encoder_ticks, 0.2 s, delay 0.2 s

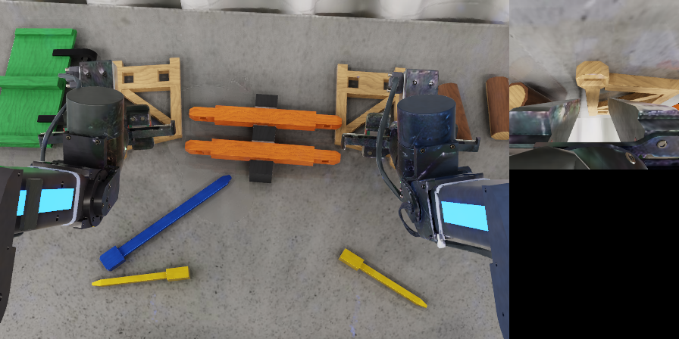R joints 9 144 74 26 6 9, 540 -190 14, 72 -2 -70, 4 100 1, 35. L joints -8 146 75 25 -11 -8, 544 201 14, 72 7 -69, -10 100 1, 36. Camera 163 2 834, 35 1 -94, 2 -100 0
2150,3682,2886,2343,2119,2146,35,1955,3705,2899,2336,1925,1954,36

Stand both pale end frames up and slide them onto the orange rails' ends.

2150,3683,2887,2343,2119,2145,37,1957,3705,2903,2335,1930,1959,34
